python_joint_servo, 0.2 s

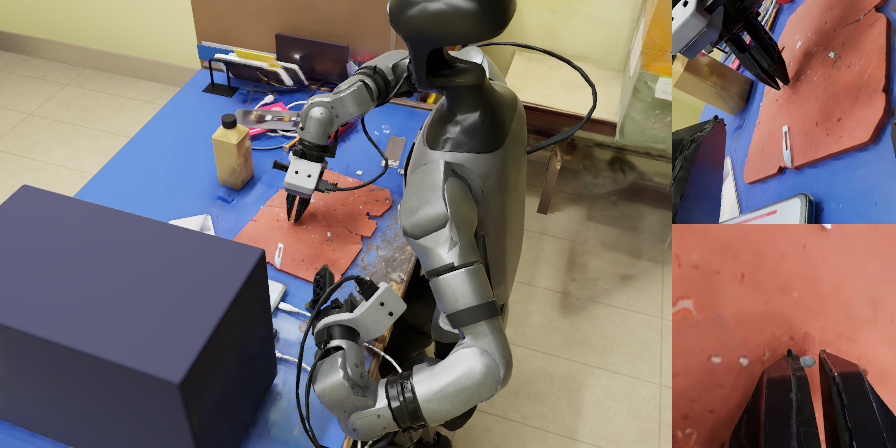R joints -66 -43 59 -27 14 60 47, 254 -10 26, 13 42 -90, 96 19 22, 5. L joints 29 42 20 -1 -30 -78 -74, 112 159 85, 36 -92 -14, -58 -11 -81, 56. Camera -111 747 783, 26 -68 -68, -93 -36 0
right.servo_j([-1.144, -0.744, 1.029, -0.470, 0.250, 1.052, 0.819])
right.gripper.move(0.005)
left.servo_j([0.502, 0.736, 0.348, -0.013, -0.520, -1.367, -1.299])
left.gripper.move(0.056)

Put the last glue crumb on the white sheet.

right.servo_j([-1.077, -0.492, 0.817, -0.273, 0.197, 1.233, 0.627])
right.gripper.move(0.003)
left.gripper.move(0.055)
